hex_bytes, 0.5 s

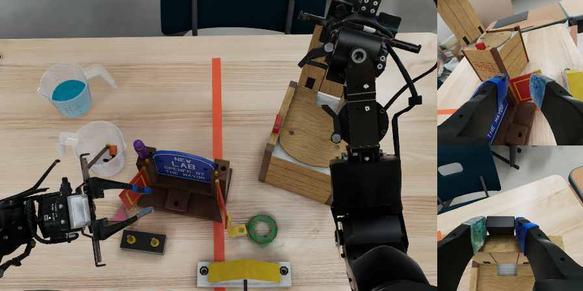R 216 551 473, 28 57 77, 94 0 -35, 26. L -104 664 221, 98 5 19, 17 32 -93, 22. Camera 865, 0 90 43, 100 0 0

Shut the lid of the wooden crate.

6767FC5B97F58D0800C2B800800800800800800C12
